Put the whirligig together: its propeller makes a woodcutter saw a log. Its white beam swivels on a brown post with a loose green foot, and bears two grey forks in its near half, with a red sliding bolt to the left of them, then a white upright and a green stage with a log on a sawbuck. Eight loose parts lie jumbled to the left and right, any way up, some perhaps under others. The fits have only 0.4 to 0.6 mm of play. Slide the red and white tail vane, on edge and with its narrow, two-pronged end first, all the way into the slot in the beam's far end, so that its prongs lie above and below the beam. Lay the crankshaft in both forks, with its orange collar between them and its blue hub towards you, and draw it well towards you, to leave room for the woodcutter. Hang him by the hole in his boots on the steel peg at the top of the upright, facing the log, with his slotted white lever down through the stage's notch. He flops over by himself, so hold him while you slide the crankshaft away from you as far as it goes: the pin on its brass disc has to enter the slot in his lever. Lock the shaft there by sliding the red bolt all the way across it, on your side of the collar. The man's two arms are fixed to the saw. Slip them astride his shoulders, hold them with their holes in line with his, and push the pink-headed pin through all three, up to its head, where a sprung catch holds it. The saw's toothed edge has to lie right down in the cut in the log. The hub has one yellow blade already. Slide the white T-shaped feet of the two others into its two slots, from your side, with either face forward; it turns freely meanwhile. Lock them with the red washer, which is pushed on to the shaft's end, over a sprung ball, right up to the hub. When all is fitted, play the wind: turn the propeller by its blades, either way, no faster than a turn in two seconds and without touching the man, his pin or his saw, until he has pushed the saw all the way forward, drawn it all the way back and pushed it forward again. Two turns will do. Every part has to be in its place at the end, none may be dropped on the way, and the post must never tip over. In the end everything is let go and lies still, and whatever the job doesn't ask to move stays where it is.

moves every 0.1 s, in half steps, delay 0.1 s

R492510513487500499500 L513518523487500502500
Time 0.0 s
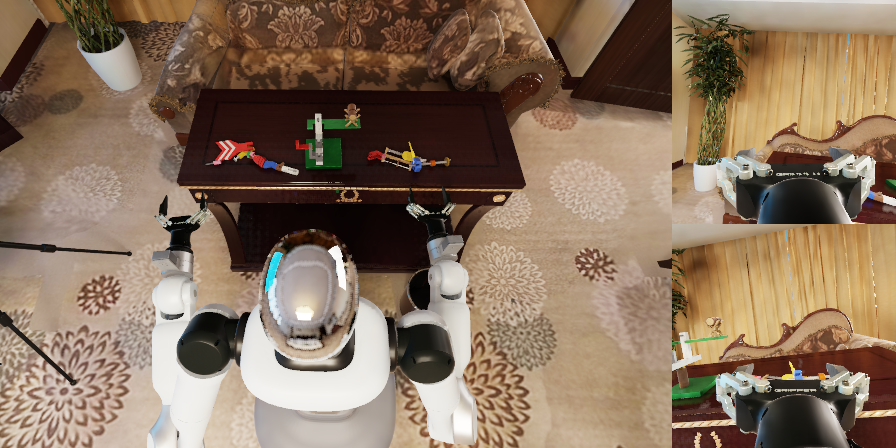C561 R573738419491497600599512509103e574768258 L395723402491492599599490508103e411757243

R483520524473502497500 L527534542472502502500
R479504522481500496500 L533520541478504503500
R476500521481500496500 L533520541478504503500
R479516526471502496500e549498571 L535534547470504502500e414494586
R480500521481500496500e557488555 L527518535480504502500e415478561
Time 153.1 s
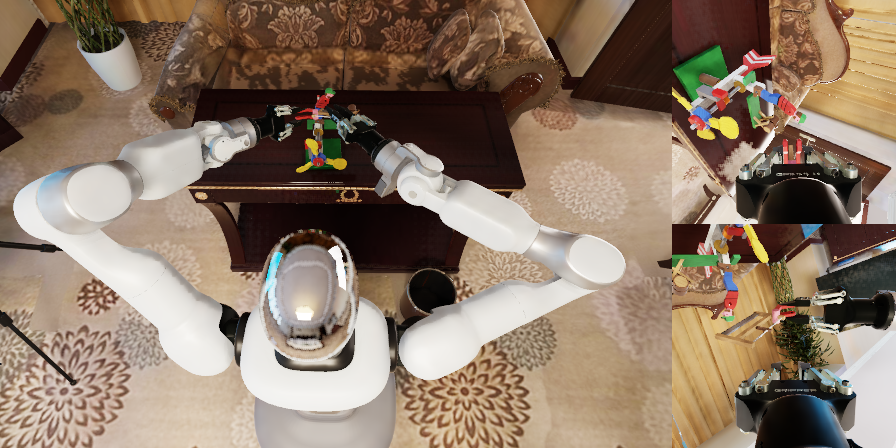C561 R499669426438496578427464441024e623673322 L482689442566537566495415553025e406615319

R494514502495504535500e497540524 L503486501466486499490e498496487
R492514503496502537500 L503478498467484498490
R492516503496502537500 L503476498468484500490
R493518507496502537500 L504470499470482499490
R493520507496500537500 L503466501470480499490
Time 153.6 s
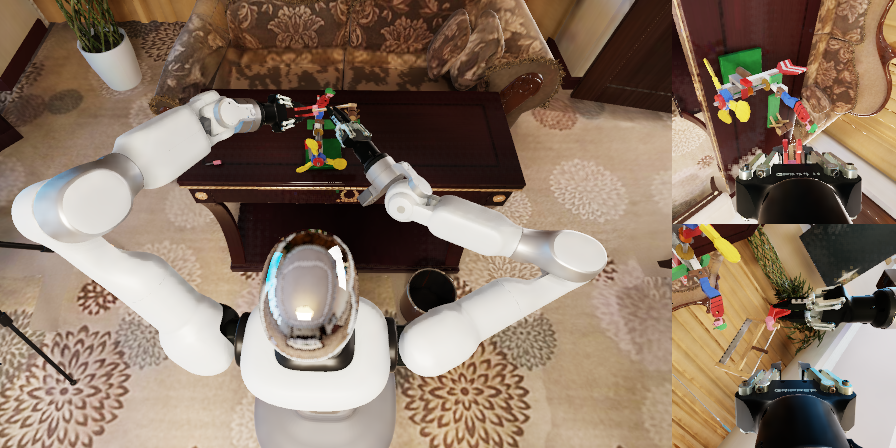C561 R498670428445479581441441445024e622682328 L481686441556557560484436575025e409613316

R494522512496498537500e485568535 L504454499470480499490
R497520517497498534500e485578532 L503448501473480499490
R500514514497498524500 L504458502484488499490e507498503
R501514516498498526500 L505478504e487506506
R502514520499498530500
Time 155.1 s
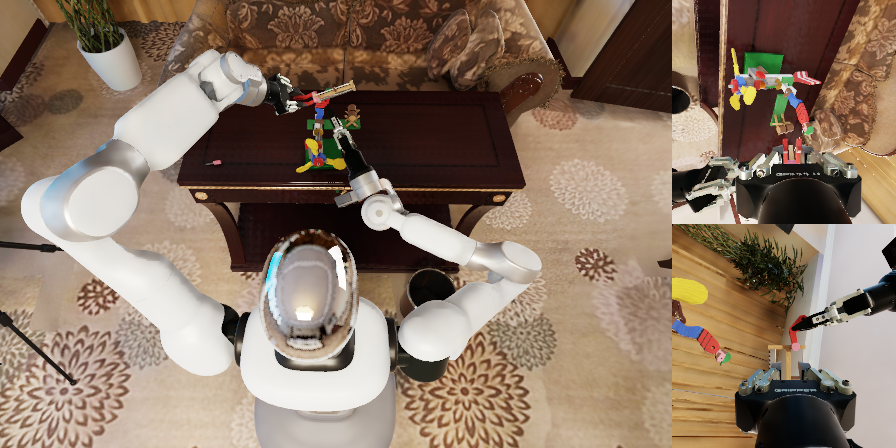C561 R497678436458457580480418446024e612719337 L482678441549567555474451583025e411612317

Re498512497
hold
hold
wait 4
R496494515
R489488527
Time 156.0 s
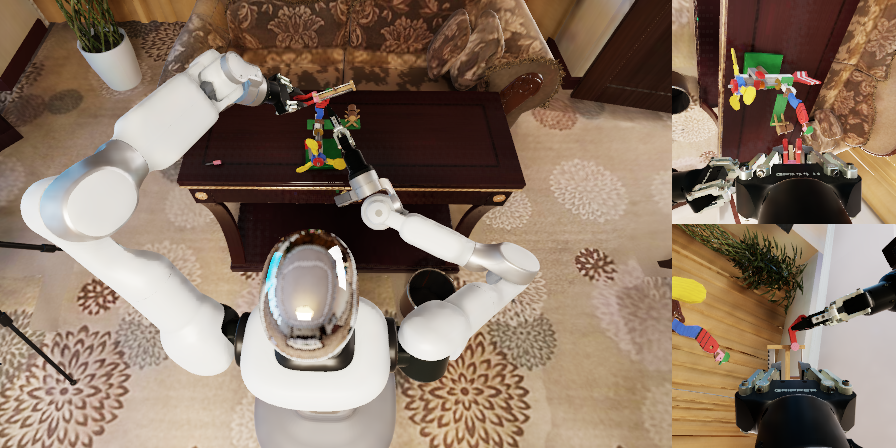C561 R497678437458457580480418445024e611720337 L482678441549567555474451583025e411612317

R492484527e476528511
R493486522e476538507
R496492519
R495492518
R496494512e482528502
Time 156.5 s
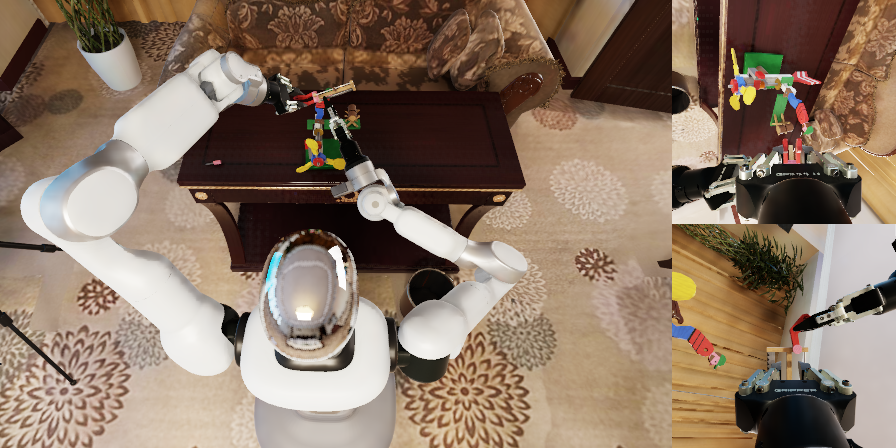C561 R495676442458457580480418446024e606725340 L482678441549567555474451583025e411612317

R497492509e480534499
R498496511
R497494514
R495494513
R497494507e484522501
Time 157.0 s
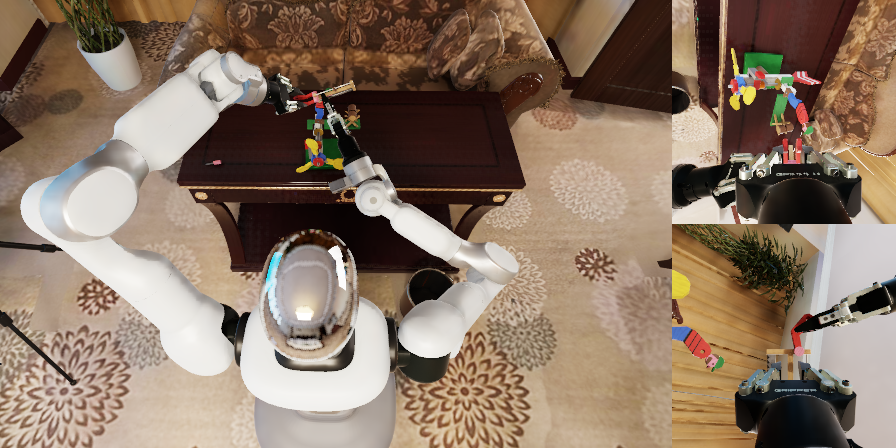C561 R493674445458457580480418446024e602730341 L482678441549567555474451583025e411612317

R499496503e488522496
R501500502498500501476
R501500502498500501476
R500500500500500500485
R500500500500500500493
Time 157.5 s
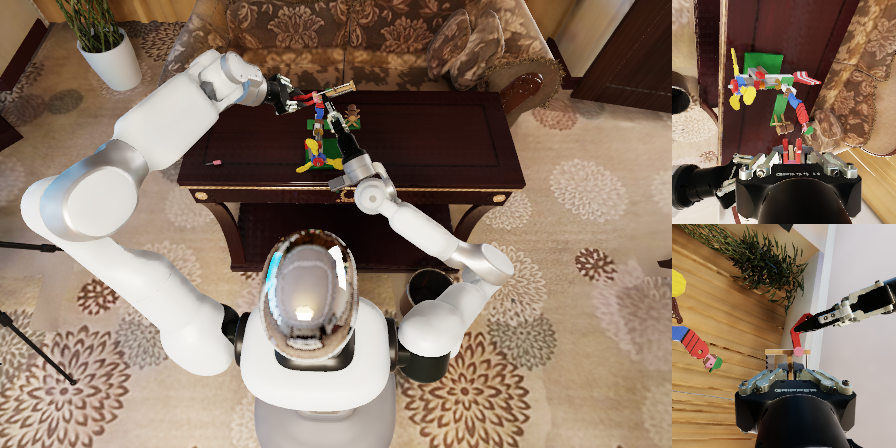C561 R493674445458457580480418446008e600732341 L482678441549567555474451583025e411612317

R500500500500500500493
R500500500500500500493
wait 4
L500500500500500500518
L500500500500500500518
L500500500500500500516
L500500500500500500506
hold
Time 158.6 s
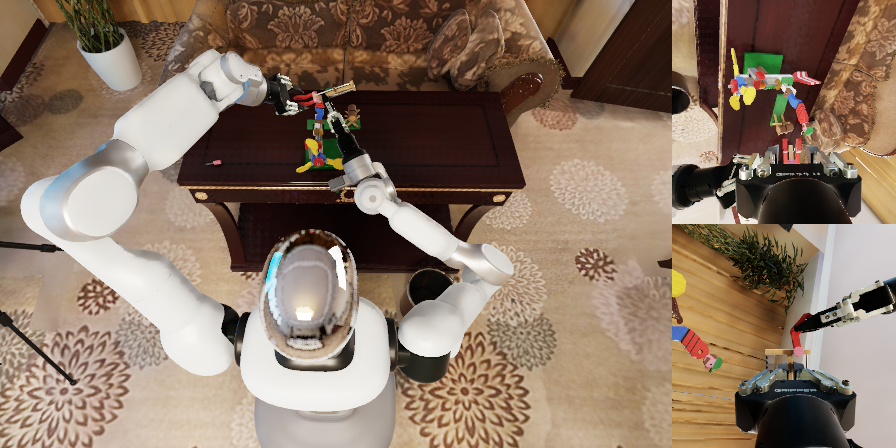C561 R493674445458457580480418446008e600732341 L482678441549567555474451583039e411612316

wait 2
L489486488
L479472476
L471466469
L471470469
L482484481
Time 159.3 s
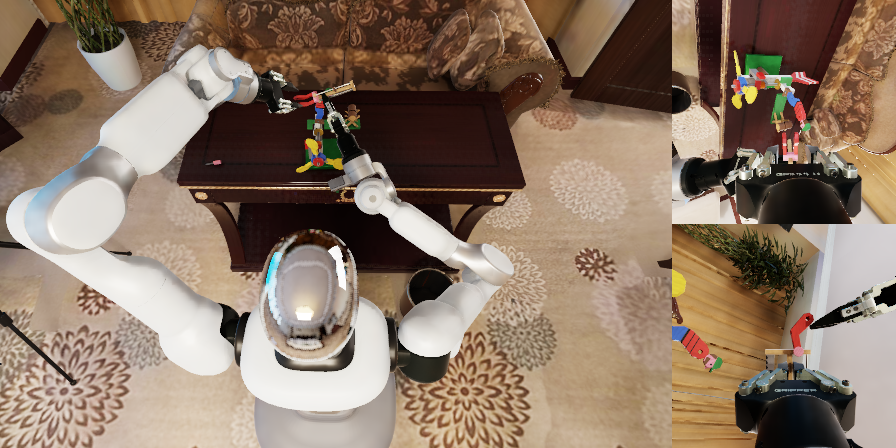C561 R493674445458457580480418446008e600732341 L478672437550567555474451583039e409612312

L493498493
L498508497
L497506499
L497504499
L497504499
L497504499
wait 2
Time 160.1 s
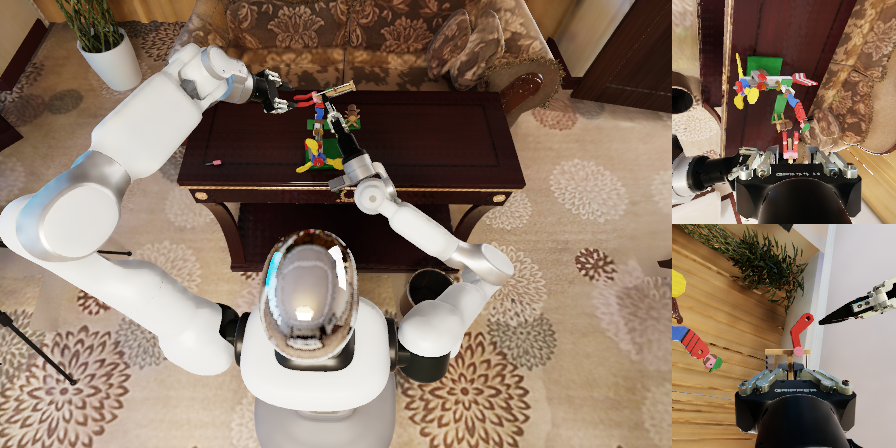C561 R493674445458457580480418446008e600732341 L477670435549567555473451583039e408611309

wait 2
L482524505498498508492
L463546513496498515492
L455558516494498519493
L472532512496500512500
L474530511496500512500
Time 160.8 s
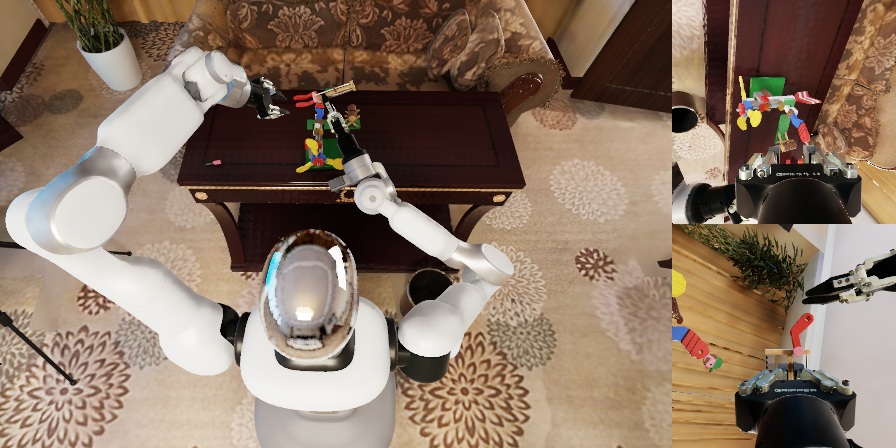C561 R493674445458457580480418446008e600732341 L470679437542573553477451584034e410611312

L463542516495498518500
L454554517493498522500
L474530511496498512500e501506519
L473528514496498512500e499508523
L467540515494498516500
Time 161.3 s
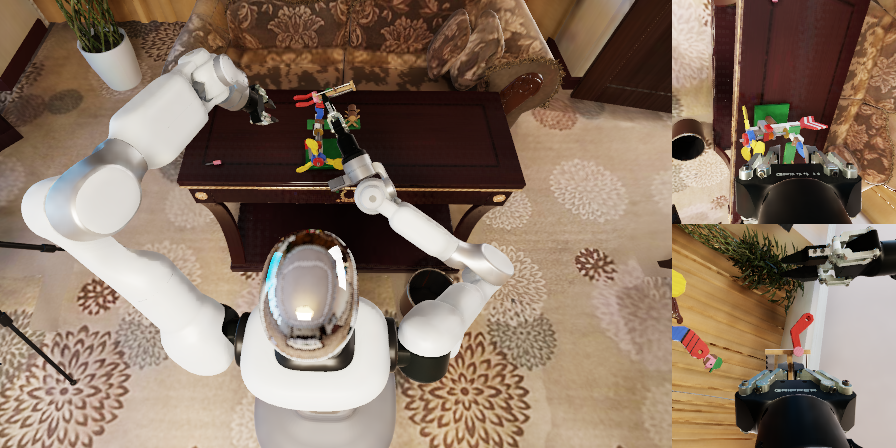C561 R493674445458457580480418446008e600732341 L461689440531581550483453586034e413612317

L458552517490496521500
L472530512495498513500
L471528515496498515500e504510527
L461540517492496520500e508512536
L461554517490496521500
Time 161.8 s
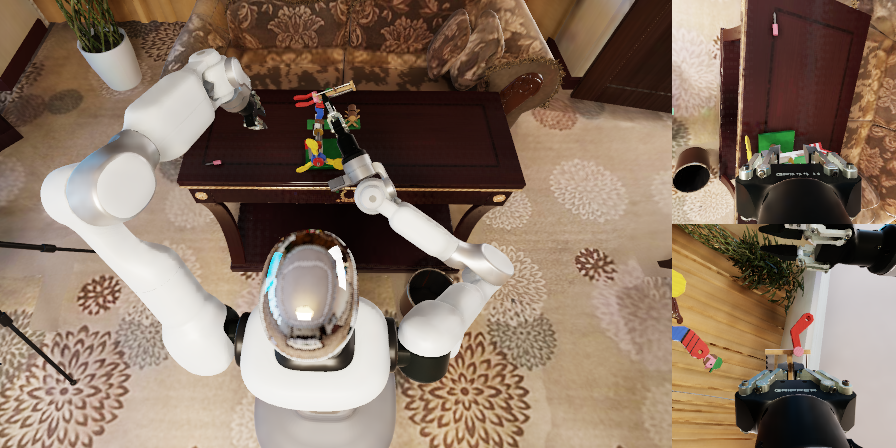C561 R493674445458457580480418446008e600732341 L450702443514589544488457590034e417614325

L459550518490496521500
L454550517489494522500
L455548519489494522500e512524550
L458548519491496523500e505528550
L463550521490496521500
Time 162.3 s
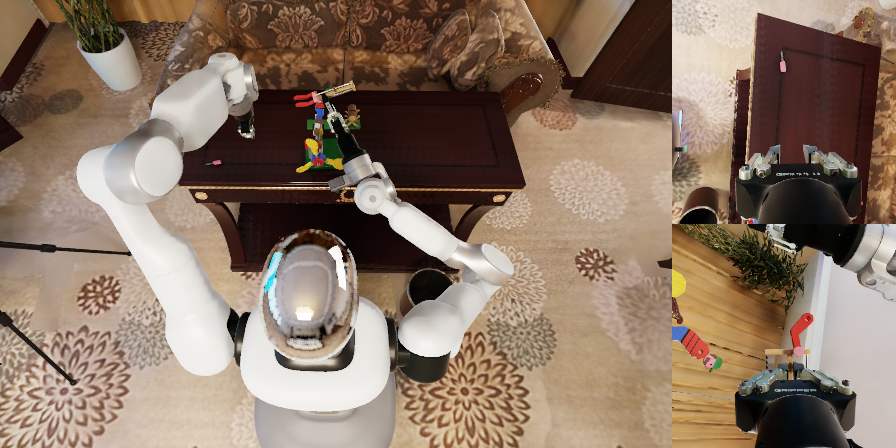C561 R493674445458457580480418446008e600732341 L439714446495593536492464593034e422618336

L462548519490496521500
L459546521490494521500e516536552
L453548520488494521500e506542554
L460552520488496518500
L460548523489496520500
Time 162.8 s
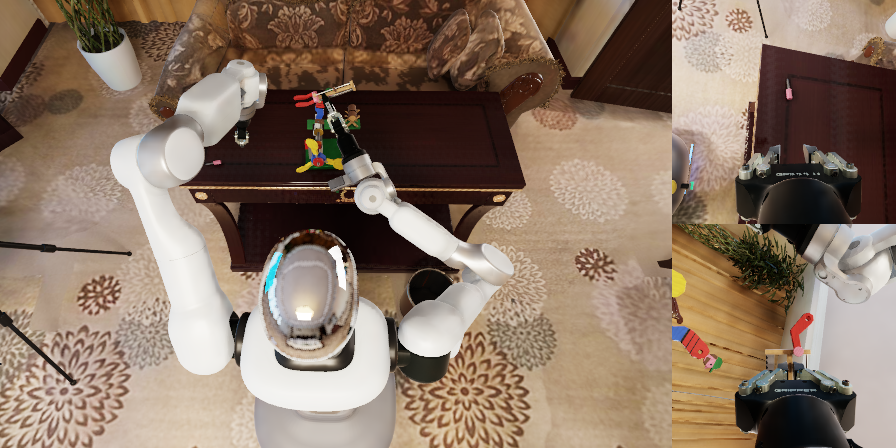C561 R493674445458457580480418446008e600732341 L427730450475594524494474596034e426628350

L456548521490496521500
L454550522490496521500e509556552
L473528514495498513500e488540532
L481530515496498508500
L468536520492496513500
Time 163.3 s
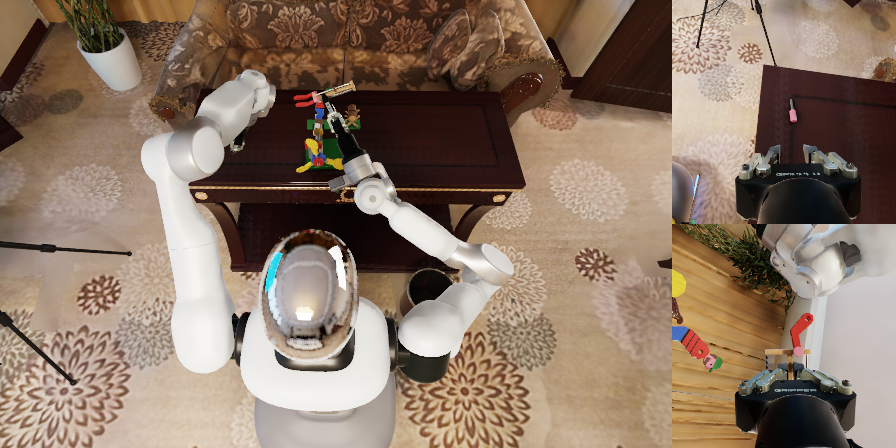C561 R493674445458457580480418446008e600732341 L417740453461591516495481598034e429638360

L461552517490496517500
L475530517495498511500e503546529
L480518516496500508500e495538521
L481522515496500505500
L484526511496500505500
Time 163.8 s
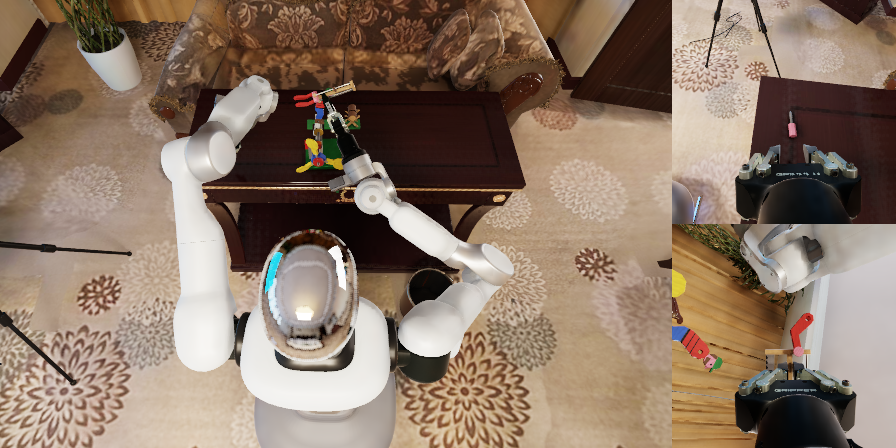C561 R493674445458457580480418446008e600732341 L409749456451587508495487599034e432649368

L485516510497500507500
L488510511
L491510508498500504500
L493508507e494522509
L494508509498500504500e491522508
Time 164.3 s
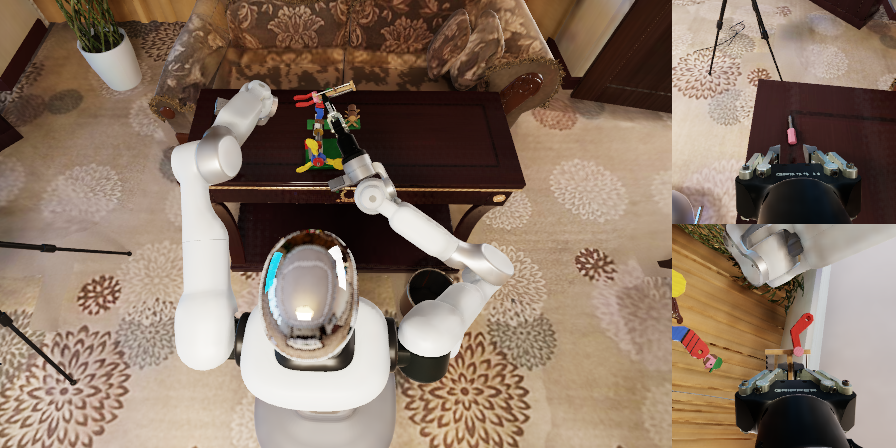C561 R493674445458457580480418446008e600732341 L405753457447585505495490599034e433655371

L497510507
L496510508499500503500
L496504505
hold
L502496503
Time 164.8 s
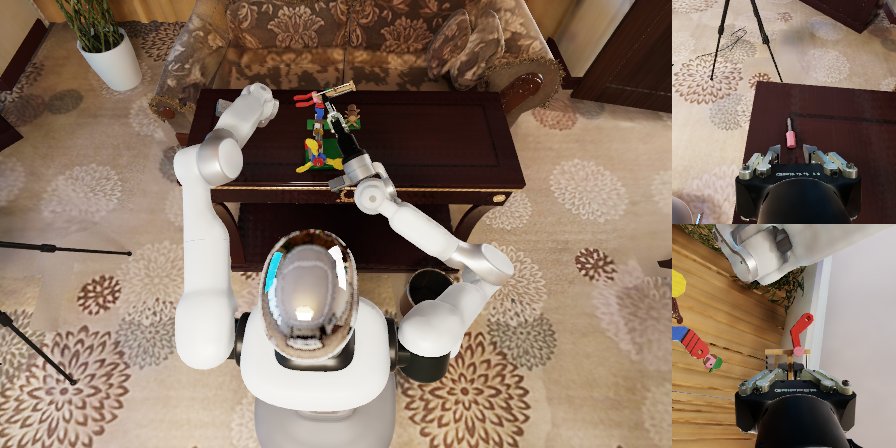C561 R493674445458457580480418446008e600732341 L404756458445584504495492600034e432660373

L502496503
L504496502
L502496503
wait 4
L488520501
L476540500500498500500
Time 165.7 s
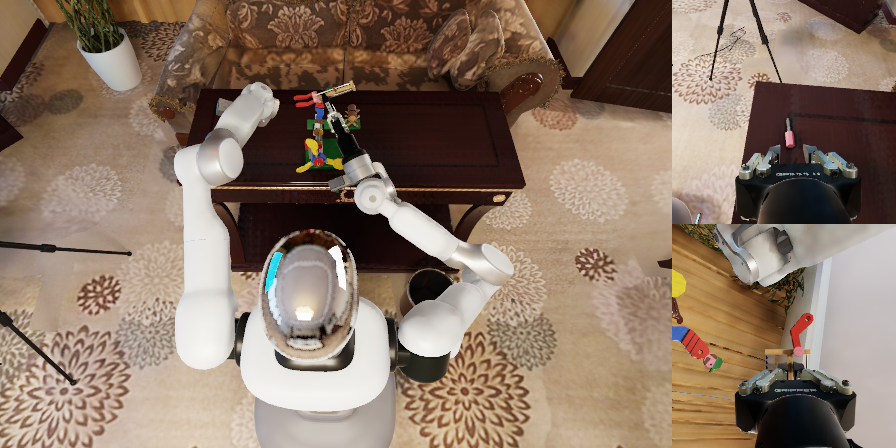C561 R493674445458457580480418446008e600732341 L404756459445583505495491599034e432660373

L471544496
L473534499
L482520502
L487516499
L493506500e486506500
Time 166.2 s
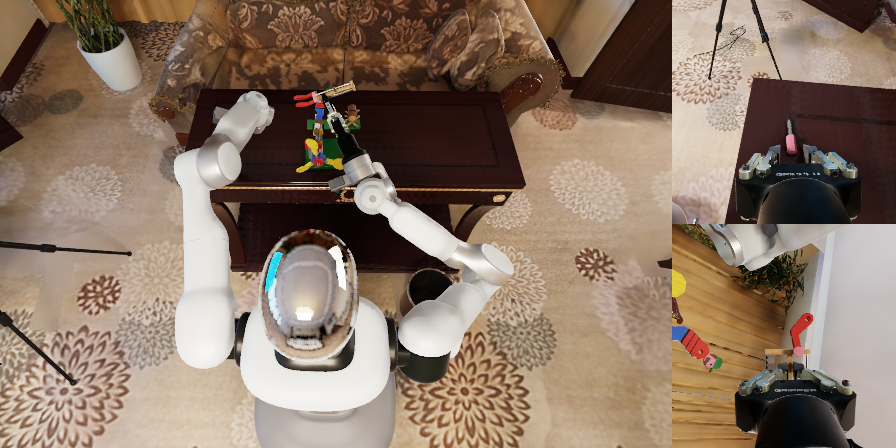C561 R493674445458457580480418446008e600732341 L399764459445583504494491599034e430665374

L496502501e486504500
L502504499501498497467
L502502499501500497467
L499502498499500498477
L499502498499500498487
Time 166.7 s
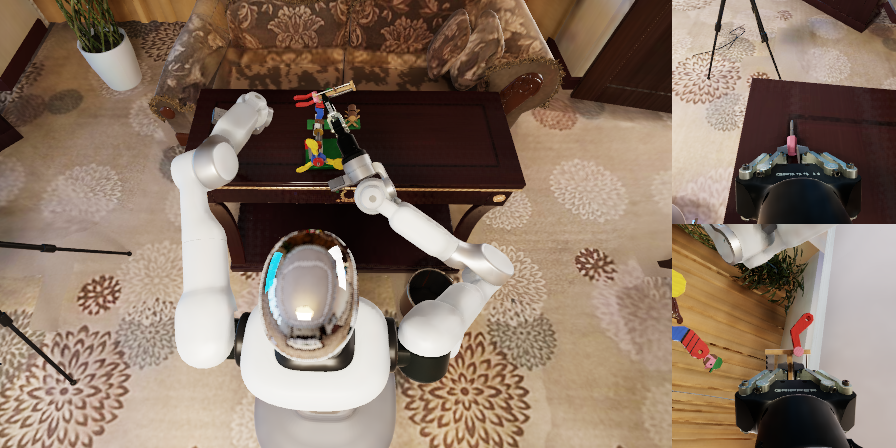C561 R493674445458457580480418446008e600732341 L398764459445584504494491599014e428665374

L500500500500500500487
L500500500500500500487
L500492500
L500484500
L500468500
L500458500
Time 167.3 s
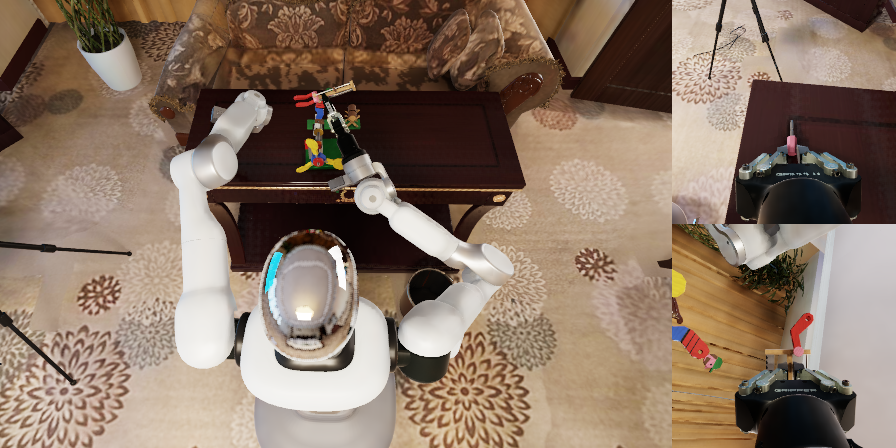C561 R493674445458457580480418446008e600732341 L398762459445584504494492599014e428664374

L498448501
L497442499
L497462499
L498486501
hold
